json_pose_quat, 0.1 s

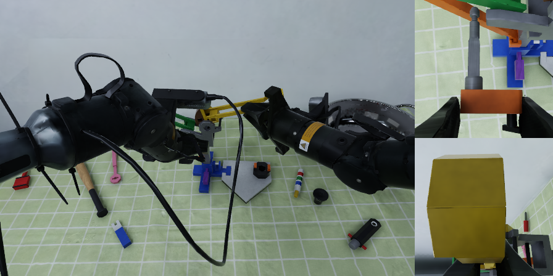R 409 -53 223, 77 60 -19, -5 -25 -97, 9. L 352 99 174, 49 -4 -87, -12 -99 -2, 40. Camera 13 14 547, 71 4 -70, 0 -100 -7
{"right": {"position": [0.409, -0.053, 0.223], "rotation": [0.546, -0.720, 0.279, -0.325], "gripper": 0.009}, "left": {"position": [0.352, 0.099, 0.174], "rotation": [0.006, 0.965, -0.062, 0.254], "gripper": 0.040}}

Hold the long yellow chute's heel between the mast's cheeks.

{"right": {"gripper": 0.000}, "left": {"position": [0.369, 0.099, 0.174], "rotation": [-0.001, 0.965, -0.064, 0.253], "gripper": 0.000}}
